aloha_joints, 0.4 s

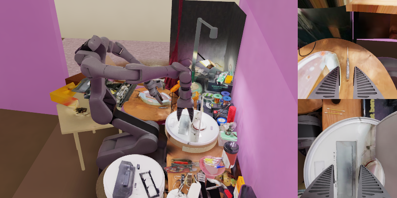R joints 19 -32 -112 -79 28 -47 68, 608 -190 287, 7 -1 -100, 99 -11 7, 74. L joints 93 69 23 -128 -98 31 59, 428 304 76, 50 11 -86, 5 -99 -9, 42. Camera 505 -1552 1370, -8 82 -56, 99 10 0
[1.627, 1.197, 0.405, -2.228, -1.707, 0.546, 1.037, 0.35, 0.334, -0.567, -1.961, -1.372, 0.487, -0.821, 1.182, 0.62]

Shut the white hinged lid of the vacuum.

[1.627, 1.197, 0.405, -2.228, -1.707, 0.546, 1.037, 0.34, 0.416, -0.661, -1.950, -1.564, 0.487, -0.890, 1.124, 0.62]
